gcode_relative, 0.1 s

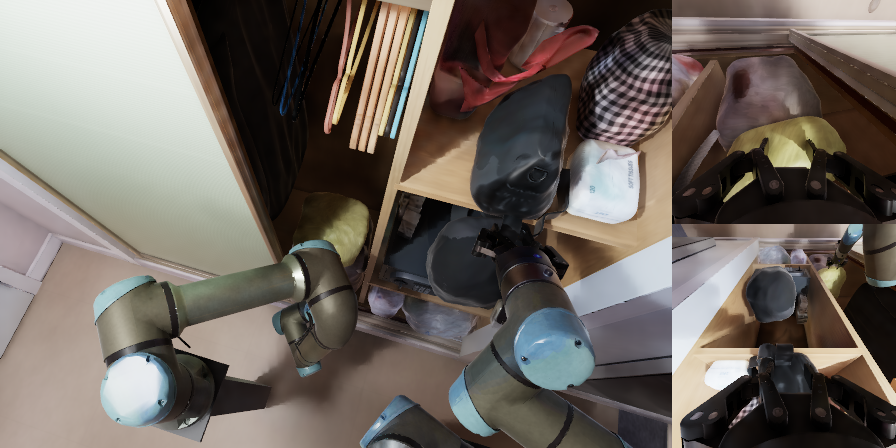R 412 -243 1329, 73 0 -68, 1 100 0, 52. L 512 151 472, 68 18 -71, 0 97 25, 62. Camera 82 -30 2010, 36 11 -93, 28 -96 0

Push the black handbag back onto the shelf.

T1 G91 G1 X5.0 Y-0.5 Z-0.5 A0.0 B0.0 C0.0 S52.1
T2 G91 G1 X0.0 Y0.0 Z0.0 A0.0 B0.0 C0.0 S61.5
